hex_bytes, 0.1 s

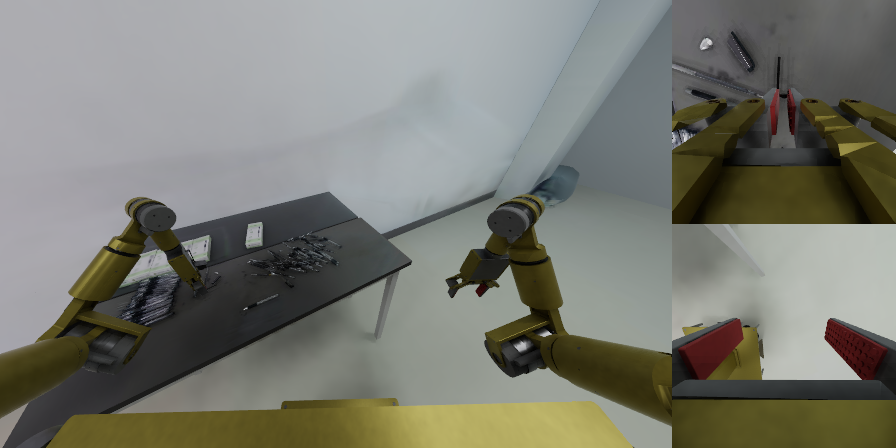R 419 582 363, 1 100 1, 100 -1 2, 83. L -502 597 406, -1 100 -1, 67 0 -74, 9. Base. Camera 637, -1 60 80, 100 2 0

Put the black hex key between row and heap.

800800800800800800000820801814803814805F50800800800
